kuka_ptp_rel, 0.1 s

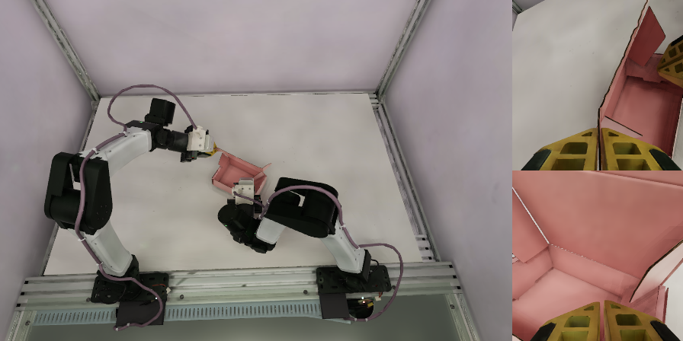R joints 67 122 41 55 69 21, 292 -17 60, 98 -7 -16, -6 -100 5, 0. L joints -14 101 69 -27 50 78, 361 79 157, 13 -82 -55, -92 10 -37, 0. Camera -179 -23 900, 53 -3 -85, -4 -100 1

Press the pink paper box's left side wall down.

R: PTP_REL {A1 0.05, A2 -0.01, A3 0.08, A4 -0.13, A5 0.12, A6 0.17}
